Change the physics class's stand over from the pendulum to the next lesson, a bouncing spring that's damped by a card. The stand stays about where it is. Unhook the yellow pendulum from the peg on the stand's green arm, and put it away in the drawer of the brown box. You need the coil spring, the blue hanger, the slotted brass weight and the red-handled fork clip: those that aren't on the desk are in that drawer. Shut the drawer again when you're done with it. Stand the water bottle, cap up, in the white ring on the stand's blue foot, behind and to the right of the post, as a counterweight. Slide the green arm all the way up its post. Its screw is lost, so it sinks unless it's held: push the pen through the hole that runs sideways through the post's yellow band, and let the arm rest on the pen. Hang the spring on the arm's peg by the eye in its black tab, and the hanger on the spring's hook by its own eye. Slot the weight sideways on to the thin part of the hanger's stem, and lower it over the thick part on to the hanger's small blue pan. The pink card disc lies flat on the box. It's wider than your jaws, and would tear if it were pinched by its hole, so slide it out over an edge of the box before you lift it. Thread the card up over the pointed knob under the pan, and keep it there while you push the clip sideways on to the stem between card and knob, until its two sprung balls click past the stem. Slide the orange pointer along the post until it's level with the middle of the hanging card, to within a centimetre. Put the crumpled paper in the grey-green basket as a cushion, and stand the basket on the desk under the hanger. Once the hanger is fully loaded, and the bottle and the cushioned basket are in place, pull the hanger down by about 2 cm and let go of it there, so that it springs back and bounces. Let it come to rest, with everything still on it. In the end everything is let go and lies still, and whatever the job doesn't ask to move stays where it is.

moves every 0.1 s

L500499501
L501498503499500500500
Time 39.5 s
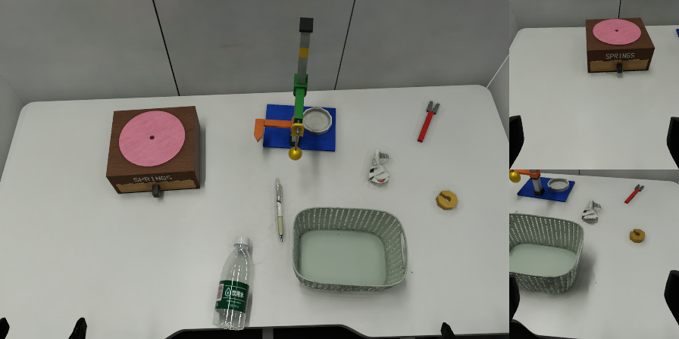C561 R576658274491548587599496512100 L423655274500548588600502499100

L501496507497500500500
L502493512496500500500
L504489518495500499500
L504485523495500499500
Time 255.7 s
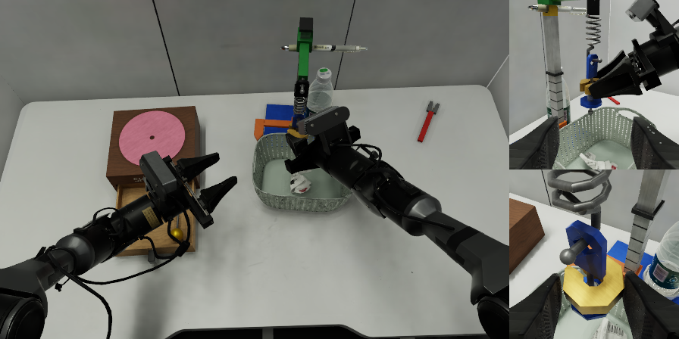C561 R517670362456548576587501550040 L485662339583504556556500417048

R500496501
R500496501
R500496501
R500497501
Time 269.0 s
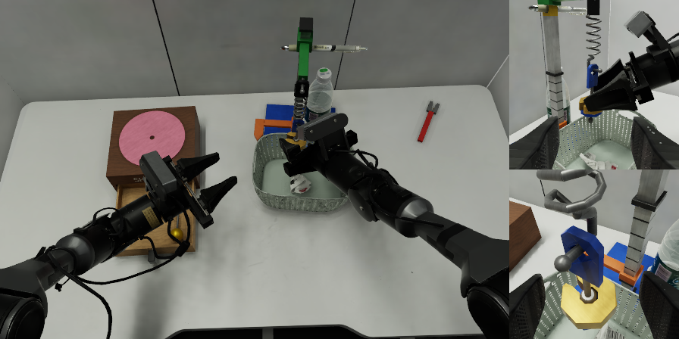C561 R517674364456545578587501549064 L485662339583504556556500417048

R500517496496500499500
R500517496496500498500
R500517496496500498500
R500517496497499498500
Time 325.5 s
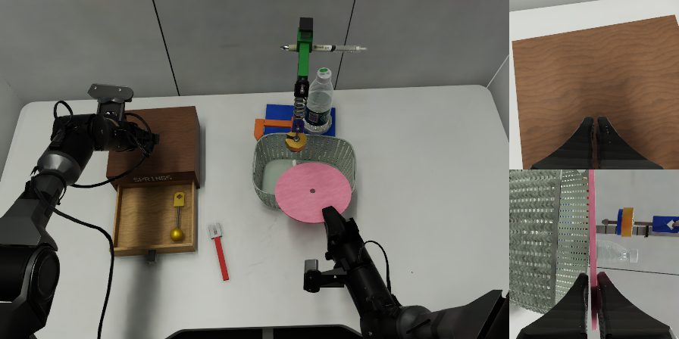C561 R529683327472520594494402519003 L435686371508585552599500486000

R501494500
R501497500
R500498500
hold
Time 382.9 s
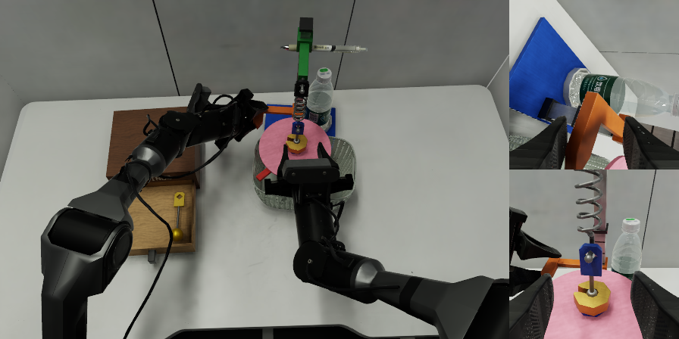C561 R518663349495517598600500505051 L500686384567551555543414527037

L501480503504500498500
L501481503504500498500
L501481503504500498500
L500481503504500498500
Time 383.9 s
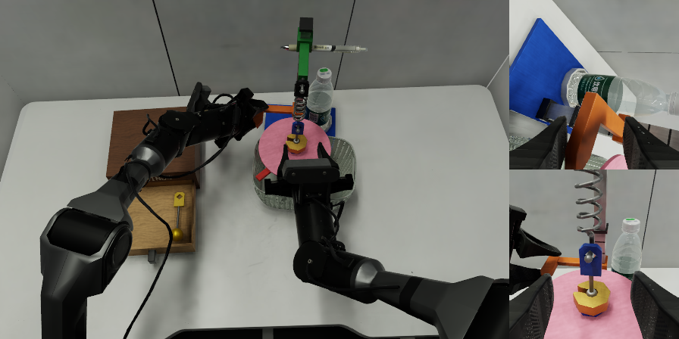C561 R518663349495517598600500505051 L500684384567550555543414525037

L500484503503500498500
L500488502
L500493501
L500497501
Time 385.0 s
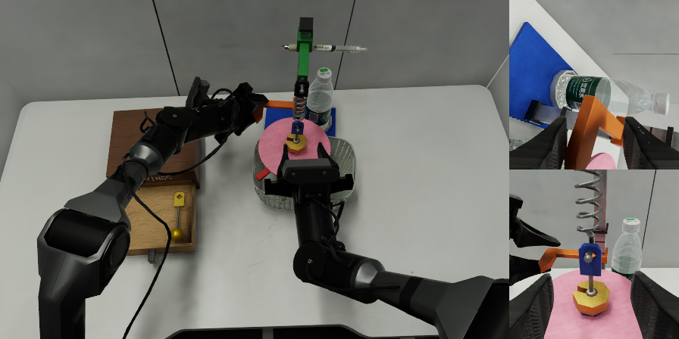C561 R518663349495517598600500505051 L500681385568547556542412523037

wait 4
L500503500499500500500
L500506500
L500508500498499500500
L500511500
L500514500497500501500
L500517500497500501500
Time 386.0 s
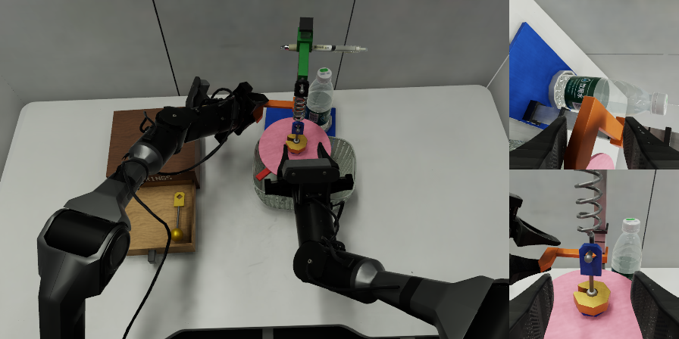C561 R518663349495517598600500505051 L500680385568547556541412523037

L500519499496500501500
L500521499496500502500
L499523499496500502500
L499525498495500502500
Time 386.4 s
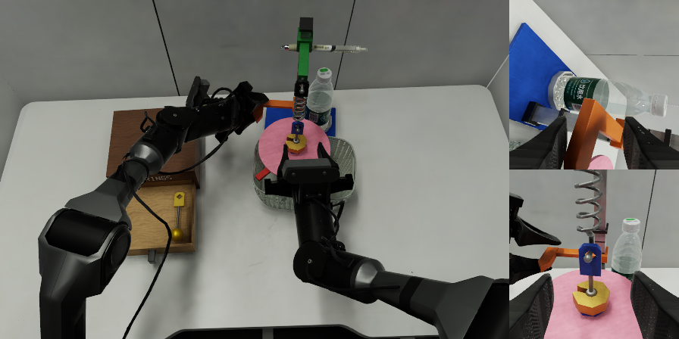C561 R518663349495517598600500505051 L500681386568547556541412523037

L499524498495500502500
L499523498496500502500
L499522498496500502500
L499521497496500502500
L499521497496500502500
L499521498496500502500
L499521497496500502500
L499521497496500502500
L499521497496500502500
L499521498496500502500
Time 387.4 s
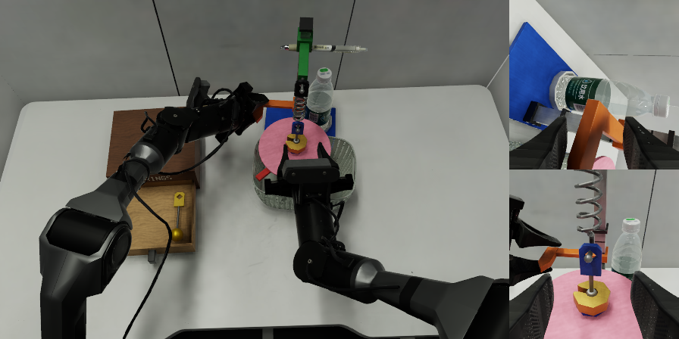C561 R518663349495517598600500505051 L500681386568547556541412524037

L499521498496500502500
L499519497496500502500
L499516497497500502500
L499516498497500502500
L499516498497500502500
L499515498497500502500
L499515498497500502500
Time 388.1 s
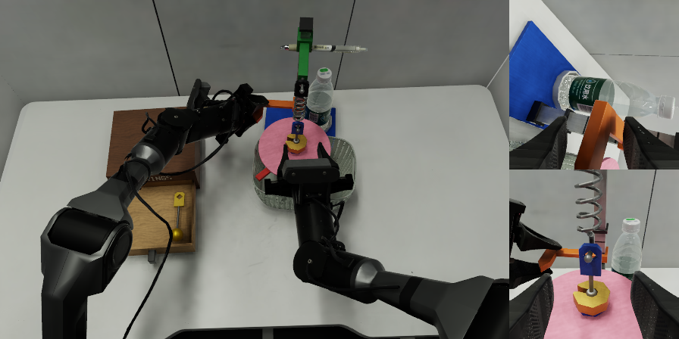C561 R518663349495517598600500505051 L500683386568548556541412525037

L499515498497500502500
L499515498498500502500
L499515498498500502500
L499515498498500502500
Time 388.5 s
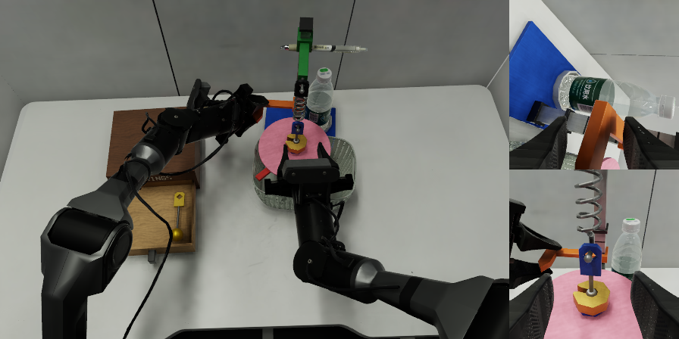C561 R518663349495517598600500505051 L500683386568548556541412525037

L499515497497500502500
L499515497497500502500
L499515497497500502500
L499515498497500502500
L499515498497500502500
L499515498497500502500
L499515498498500502500
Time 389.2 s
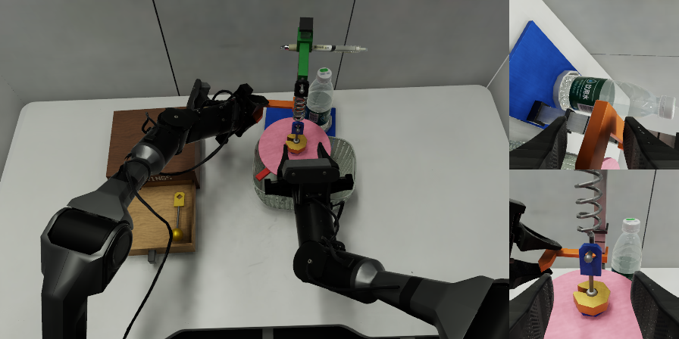C561 R518663349495517598600500505051 L500683386568548556541412525037

L499515498498500502500
L499515498498500502500
L499515497497500502500
L499515497497500502500
L499515497497500502500
L499515498497500502500
L499515498497500502500
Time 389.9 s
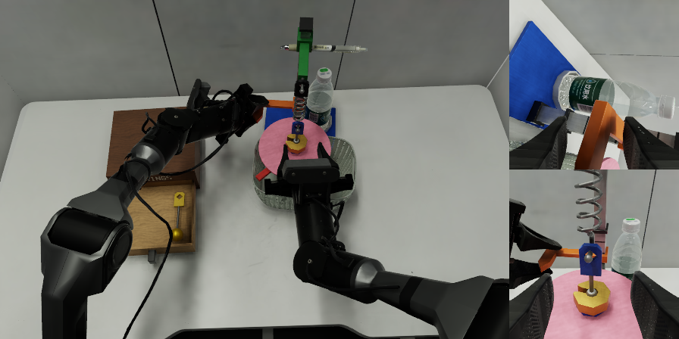C561 R518663349495517598600500505051 L500683386568548556541412525037

L499515498497500502500
L499515498498500502500
L499515498
L499515498498500502500
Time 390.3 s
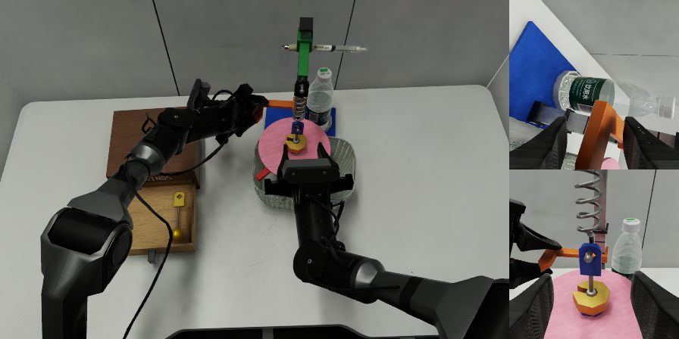C561 R518663349495517598600500505051 L500683386568548556541412525037

L499515497497500502500
L499515497497500502500
L499515497497500502500
L499515498497500502500
L499515498497500502500
L499515498497500502500
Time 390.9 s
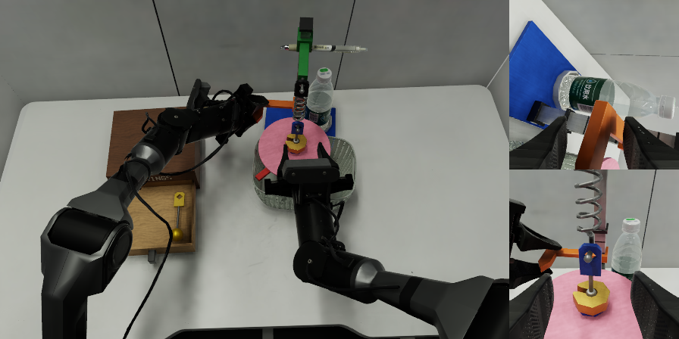C561 R518663349495517598600500505051 L500683386568548556541412525037

L499515498498500502500
L499515498
L499515498498500502500
L499515497497500502500
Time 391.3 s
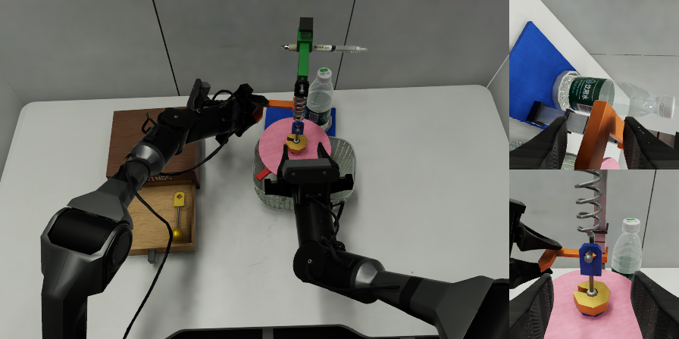C561 R518663349495517598600500505051 L500683386568548556541412524037

L499515497497500502500
L499515497497500502500
L499515498497500502500
L499516497497500502500
L499515498497500502500
L499515498497500502500
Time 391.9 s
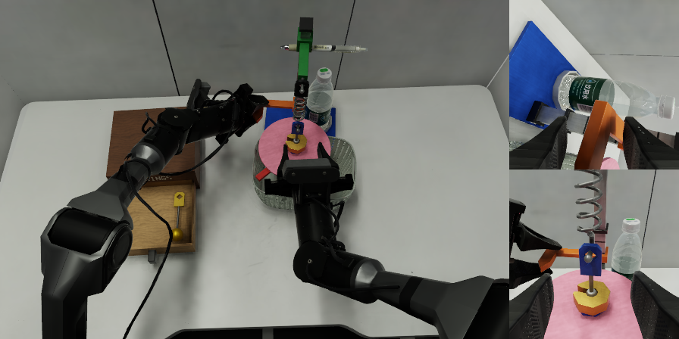C561 R518663349495517598600500505051 L500683386568548556541412525037

L499515498497500502500
L499515498498500502500
L499515498498500502500
L499517498497500502500
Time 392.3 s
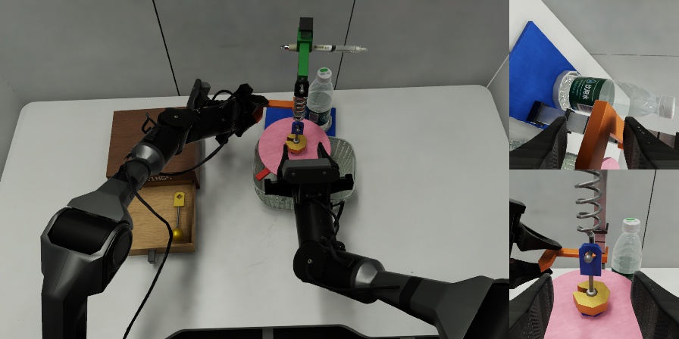C561 R518663349495517598600500505051 L500683386568548556541412525037

L499519497497500502500
L499518497497500502500
L499518498497500502500
L499518497497500502500
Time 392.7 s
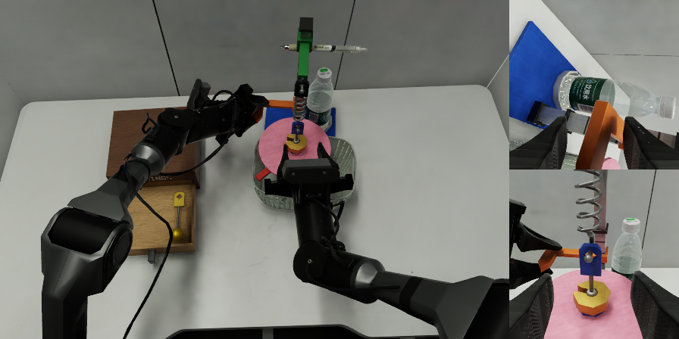C561 R518663349495517598600500505051 L500683386568548556541412525037

L499518497497500502500
L499517497497500502500
L499517497497500502500
L499517497497500502500
L499517497497500502500
L499517497497500502500
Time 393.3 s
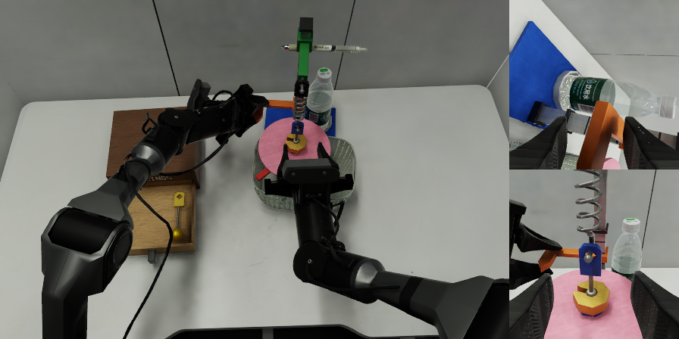C561 R518663349495517598600500505051 L500683386568548556541412525037

L499517497497500502500
L499515498497500502500
L499512498
L499510498
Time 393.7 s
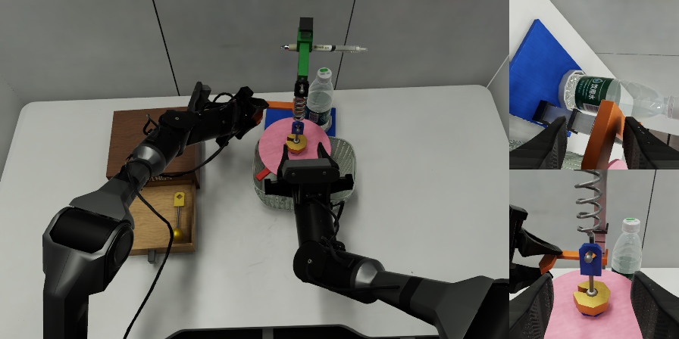C561 R518663349495517598600500505051 L500685385568549555542413526037

L499508498
L499508498
L499508498
L500508498
L499508498
L499508498
L499508498
L499508498
L499508498
L500507498
L500505499
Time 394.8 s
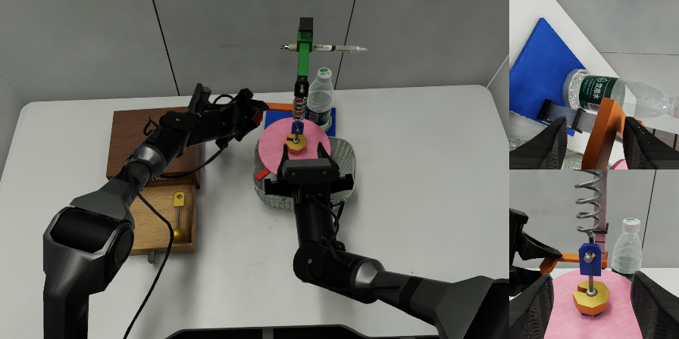C561 R518663349495517598600500505051 L500686385568550554542413527037

L500503500
hold
hold
hold
hold
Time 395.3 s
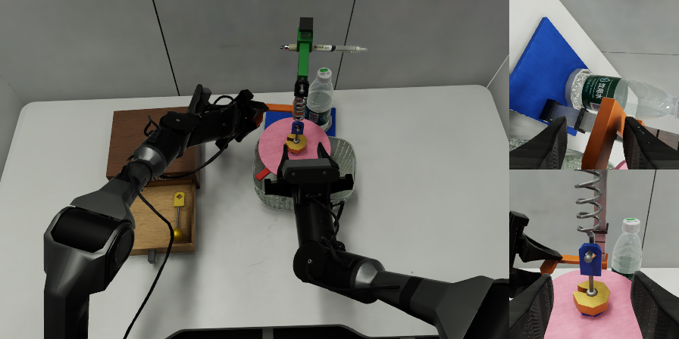C561 R518663349495517598600500505051 L500687385567550554543414527037

R499502509 L500499500500500500526
R499504519 L500499500500500500526
R498505527500501500500 L501498500500500499513
R499506531 L501496500
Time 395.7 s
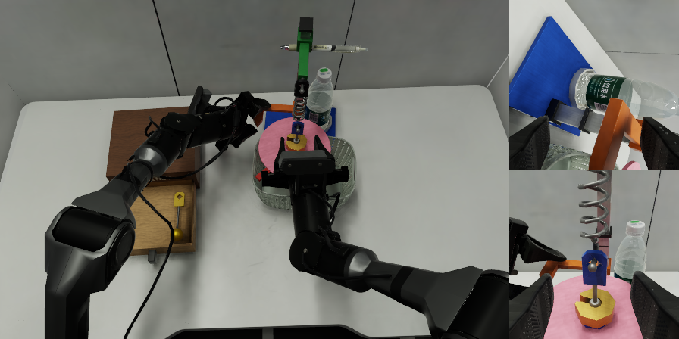C561 R517664355496517598600500504051 L500689385567551554543414528062

R500506528 L501495501
R501505524 L501494501
R501504519 L497488499502500499500
R501503515 L494482497
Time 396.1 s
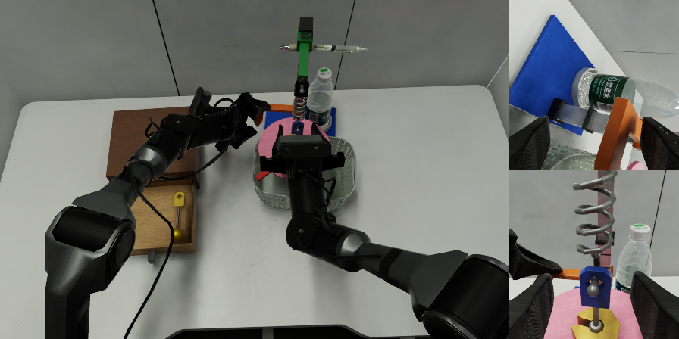C561 R516665362496517598600500504051 L500690384567552553544415529062

R501502509 L487476492503500499500
R501501505 L481469489503499498500
R501500503 L475466484503500499500
R502500502 L472466481503500499500
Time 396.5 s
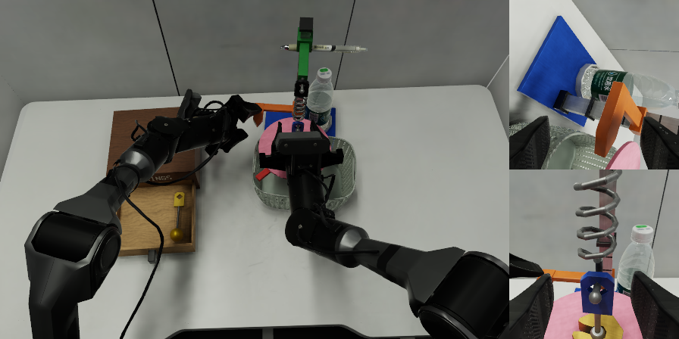C561 R516666364496517598600500504051 L494685379566553553545415529062

R502500502500500500495 L472474474502502503495
R502501502500500500495 L473483468501504508495
R502501502500500500490 L476489468501505510490
R503501502500500500490 L478493466500506512490
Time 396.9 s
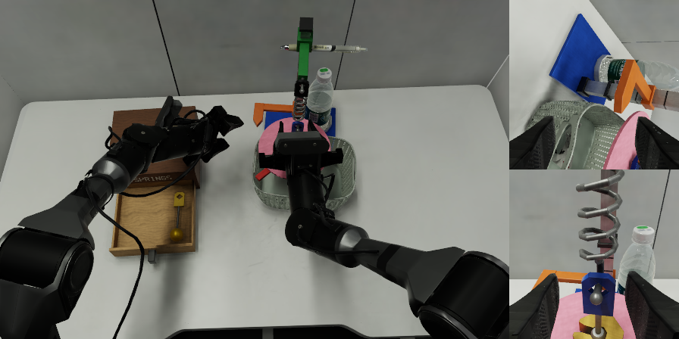C561 R516666364495517598600500505041 L485682369563559551553420528052

R503501502500501500490 L477495465500506513490
R503501502500501500490 L477496466499505513490
R503501502499501500490 L476497466499505514490
R503500501500501500490 L476499465499505515490
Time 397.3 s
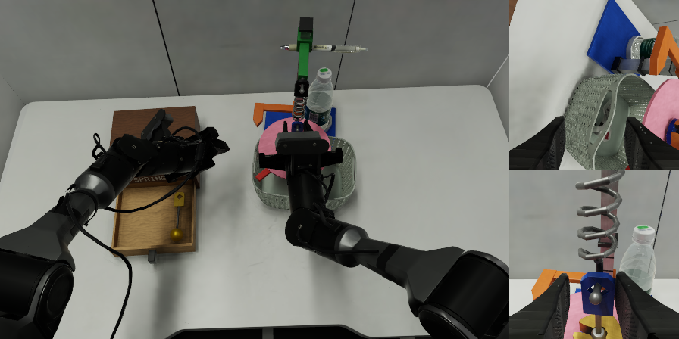C561 R516666364495517598600500505027 L478684357555570545567431526037

R503500501500501500490 L476500466499505514490
R503501501500501500490 L475502466499505514490
R503500501500501500490 L475504466499505514490
R503500501500501500495 L476505466499505514490
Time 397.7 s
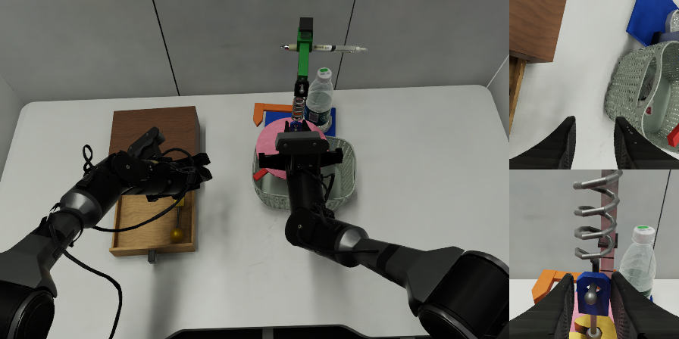C561 R516666364495517598600500505022 L470687345545581538580444523022

R503500501500501500495 L476507466499505514490
R503500501500501500495 L477508466499505514490
R503500501500501500505 L478510466499505514492
R503500501 L486505478500504509494
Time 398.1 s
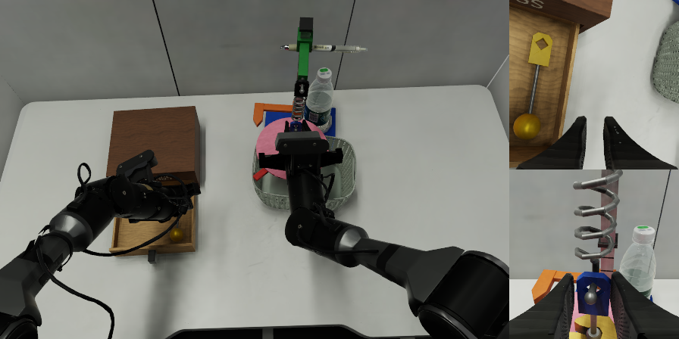C561 R516666364495517598600500505022 L462692333534588533589459520008

R503504501 L486506479500503509495
R503507501 L484508477501504510495
R502509501 L481512472500504512500
R501507501 L486507481501503509500
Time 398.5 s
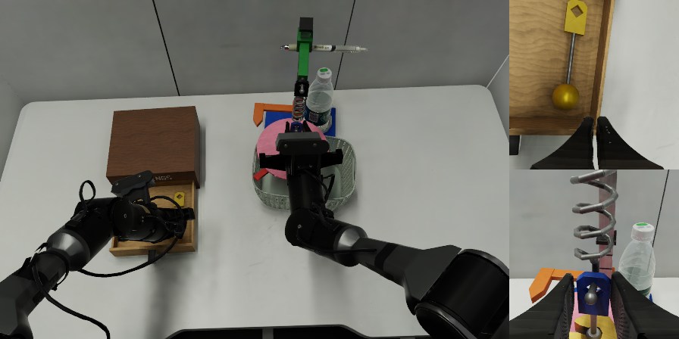C561 R516667364496517598600500504022 L457697324524593528594471516000

R501508500 L486508482502503509500
R501510500 L485511480502503510500
R502511499 L482515475502504511505
R502511499 L486510483502503508500
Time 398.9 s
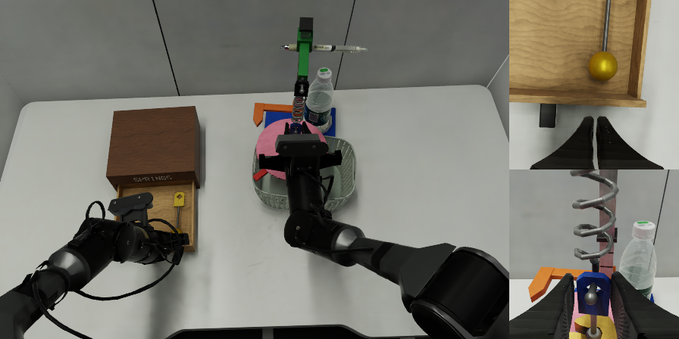C561 R516668365496516599600500504022 L451703315513596525598484512000

R502511499 L488508485502503507500
R502511499 L490506487502502507500
R502512499 L491506487502502507500
R502512498 L492505490503502505500
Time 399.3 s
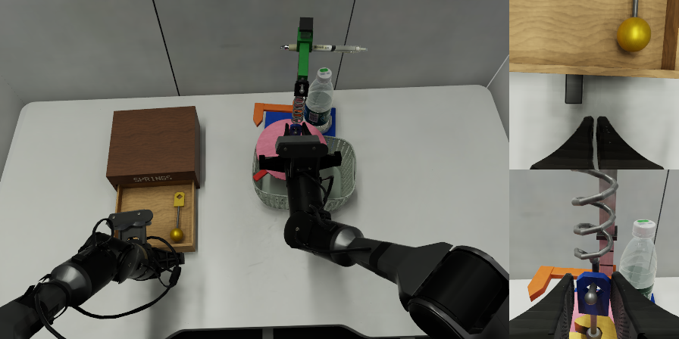C561 R516669365496515599600501504022 L447707309505597523599493508000

R502512498 L494503493503502504500
R502511498 L497501496503501502500
R501510498 L498500497503501502500
R501510498 L498499498
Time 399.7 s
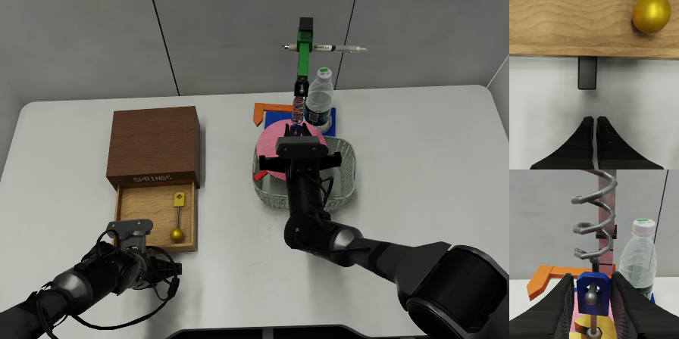C561 R516669365496515599600501504022 L445710306501597522600498506000

R501510498 L498499498502501501500
R501510498 L499500498
R501510498 L499500497502501501500
R501508498
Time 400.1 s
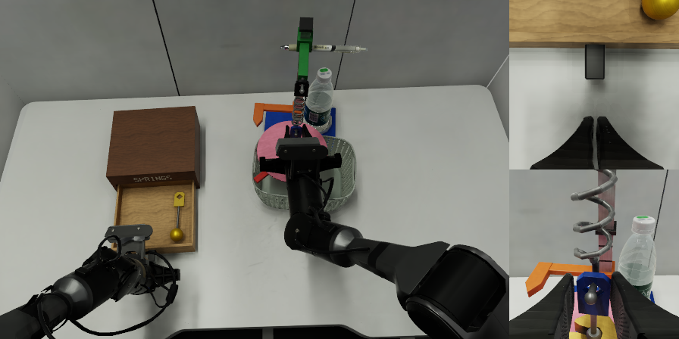C561 R516671364496516599600500504022 L444711303499598522600500505000

R501506499 L501497501
R501504500 L502496503503499499500
R500503500 L502496503503499499500
R501504500 L502496503
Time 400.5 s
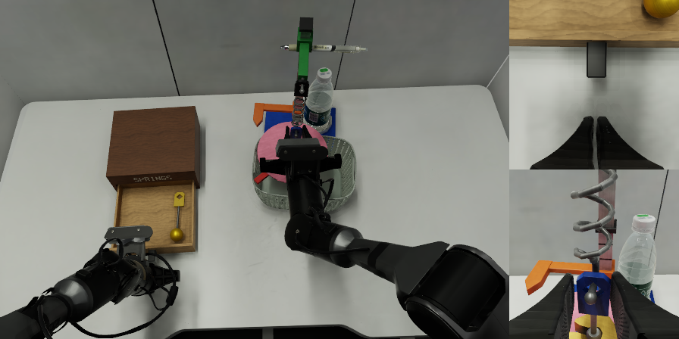C561 R516671364496516599600500504022 L444711303498597523600501505000

R501504500 L502497502
R501504500 L502497502
R501504499 L502497502
R501504499 L501497502
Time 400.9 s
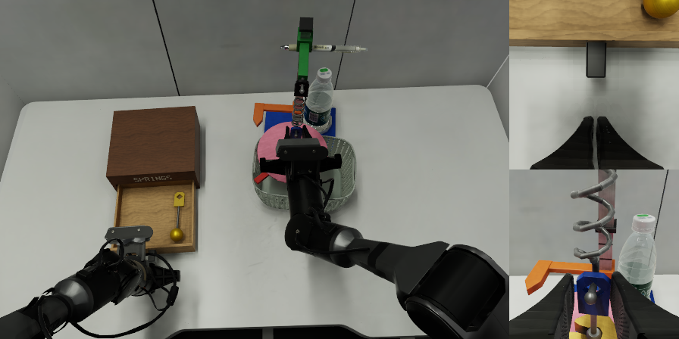C561 R516671364496516599600500504022 L444711303498597523600501505000

R501504500 L501497502
R500503500 L501497502
R500503500 L501497502
R500503500 L501497502
R500503500 L501498502
R500503500 L501499501
R500503500
R500503500
R500502500
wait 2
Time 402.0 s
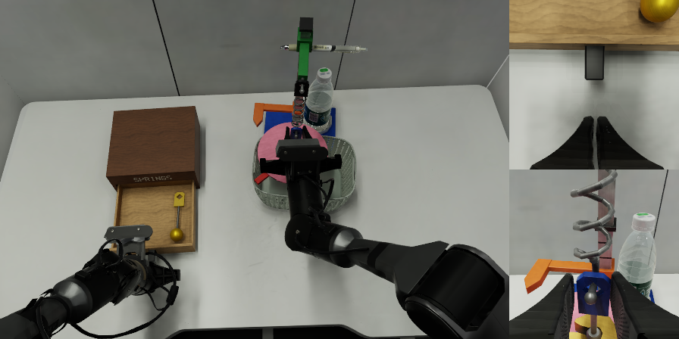C561 R516671364496516599600500504022 L444710304499597524600500505000

R500502500499500500540
R500502500499500500540
R501500500499500500539
R501495500501500501519
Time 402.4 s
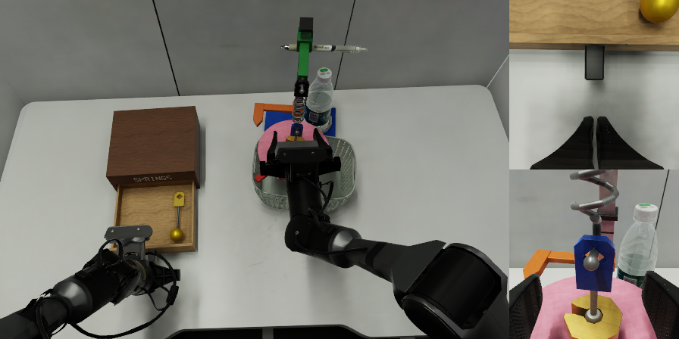C561 R516674364496518598600499504070 L444710304499597524600500506000

R501493500501500501506
R501492500
R500491501
R500491501
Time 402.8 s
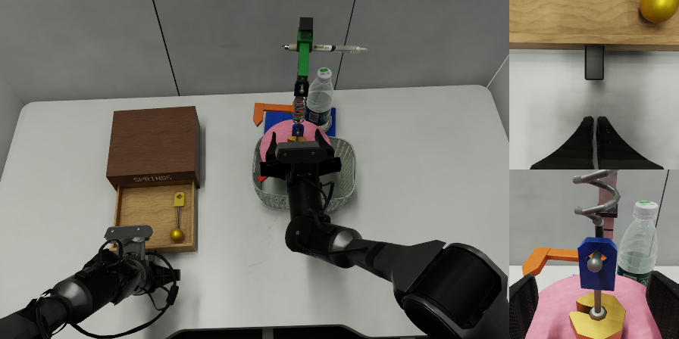C561 R516675364496519598600499504073 L444710304499597524600500506000

R500491501
R500490501
R500490501
R500491501
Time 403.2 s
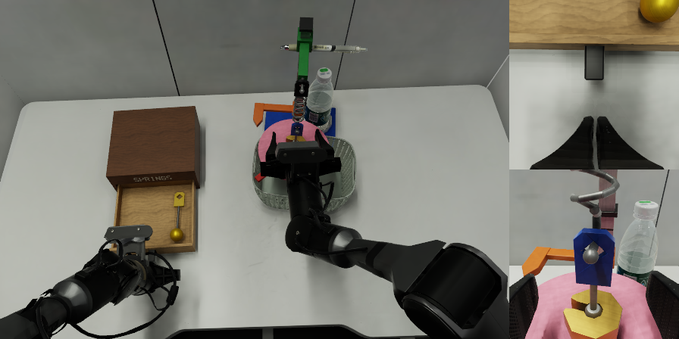C561 R516675364496519598600499504073 L444710304499597524600500506000

R501488490 L500505507
R501486479 L500511514
R501482468 L500512520
R500475461504501502500 L499509524
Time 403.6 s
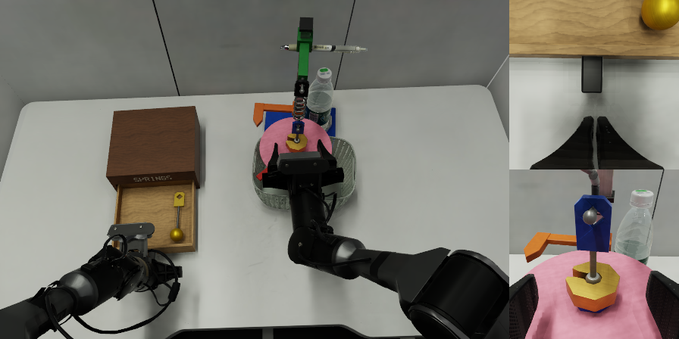C561 R517676357496522598600498505073 L444713307499597524600500506000

R501470459505501502500 L499504526
R502468458504501502500 L499501526
R502471469504501502500 L499500520
R503471471504501502500 L498500527
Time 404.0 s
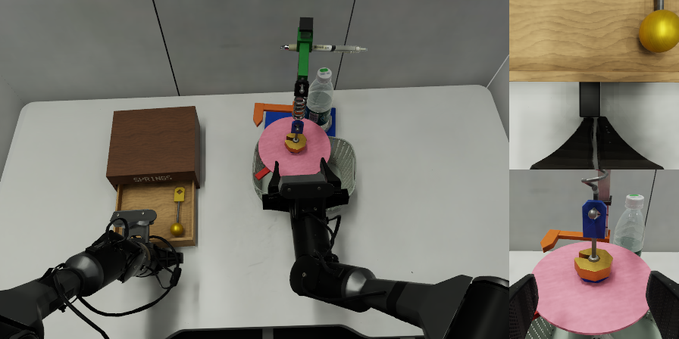C561 R517670345496521598600498505073 L444713314499597525600500505000

R503470469504501502500 L497499536
R503471472503501501500 L497499545
R503474478503501501500 L496499547
R504480488503501501500 L497500533
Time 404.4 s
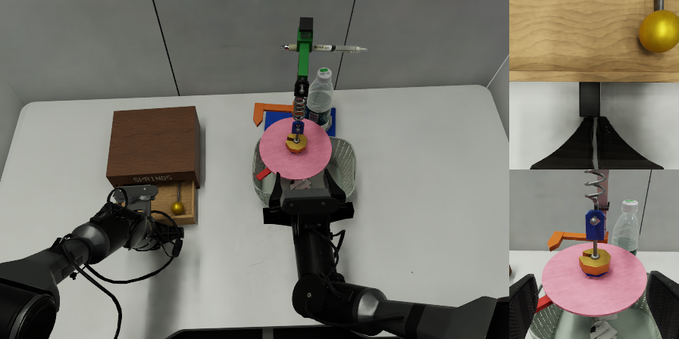C561 R518665337496521598600498505073 L443713327499597525600500505000

R503484494503501501500 L497500533
R502486497503501501500 L496499536500500501500
R501486498504501502500 L497500530
R501486498504501502500 L497500529
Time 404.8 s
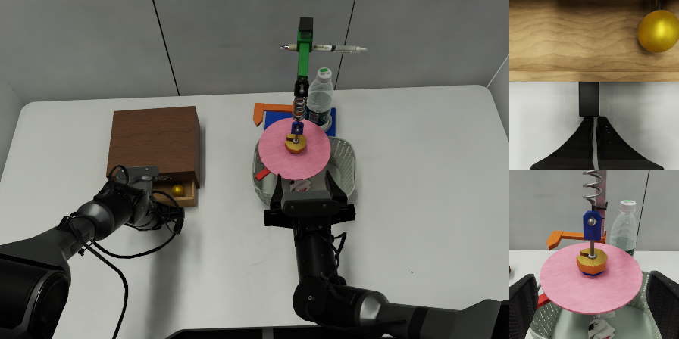C561 R518665336496521598600498504073 L443713336499597525600500504000

R501486498504501502500 L497500530
R501486498503500502500 L497500529
R501487499503500502500 L497500524
R501487498503500502500 L497500520
